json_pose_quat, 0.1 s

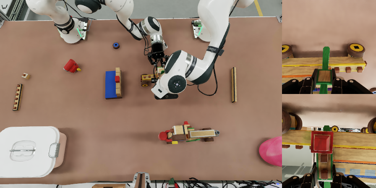R 354 128 122, 100 5 -1, -5 100 -6, 32. L 431 132 124, -49 -6 -87, 6 -100 4, 31. Camera 830 28 933, -35 -2 -94, 0 100 -2
{"right": {"position": [0.354, 0.128, 0.122], "rotation": [0.703, -0.039, 0.710, -0.005], "gripper": 0.032}, "left": {"position": [0.431, 0.132, 0.124], "rotation": [0.026, 0.967, 0.022, -0.254], "gripper": 0.031}}

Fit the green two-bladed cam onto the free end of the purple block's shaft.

{"right": {"position": [0.354, 0.127, 0.122], "rotation": [0.704, -0.039, 0.709, -0.005], "gripper": 0.000}, "left": {"position": [0.428, 0.131, 0.124], "rotation": [0.028, 0.966, 0.022, -0.255], "gripper": 0.000}}
